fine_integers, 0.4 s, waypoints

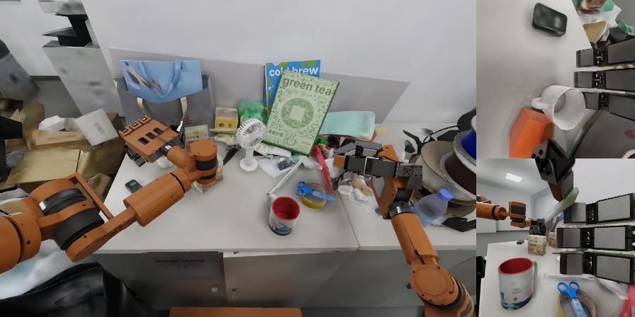R 489 -248 234, 5 100 -3, -59 5 81, 11, tips -134 -61 123, -116 -78 115, -87 -99 113, -67 -125 102. L 689 271 59, 9 -18 -98, -15 97 -19, 49, tips -133 57 131, -150 121 126, -117 140 128, -92 165 116. Base. Head 0 46. Camera 85 1 656, 69 0 -72, 1 -100 1
48919,-24787,23405,-5693,18853,18087,1097,-13436,-6061,12327,-11563,-7765,11469,-8658,-9883,11319,-6723,-12547,10202,68911,27118,5851,-2365,30473,-2831,4912,-13291,5703,13101,-15032,12137,12605,-11707,14046,12766,-9238,16493,11631,0,0,0,8,8031

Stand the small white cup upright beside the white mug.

48923,-24788,23401,-5694,18872,18082,1004,-13406,-6084,12313,-11584,-7781,11468,-8707,-9930,11343,-6769,-12592,10219,68559,27323,6797,-2376,30577,-2833,4804,-13291,5703,13101,-15017,12139,12684,-11707,14046,12766,-9200,16453,11633,-1,2,-2,3,8020
